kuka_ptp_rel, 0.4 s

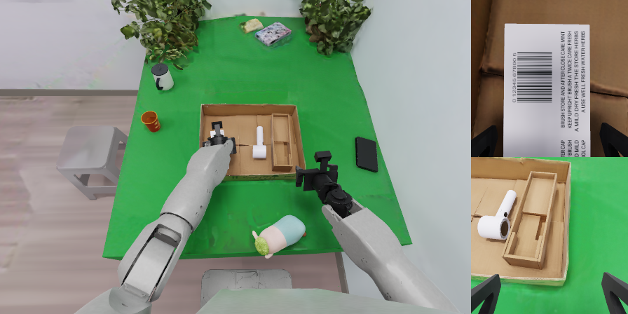R joints 14 -29 21 105 -33 -23 -21, 497 -203 197, 81 8 -58, 10 -99 0, 89. L joints 19 7 -27 -56 45 37 -33, 652 128 57, 45 7 -89, 14 -99 -1, 88. Torso joints -65. Base. Head 0 63. Camera 161 60 946, 45 0 -89, 0 -100 0

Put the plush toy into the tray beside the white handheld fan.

R: GRIP(90.0)
L: PTP_REL {A1 0.00, A2 -0.02, A3 -0.06, A4 0.01, A5 0.00, A6 0.00, A7 0.21}
L: GRIP(89.0)
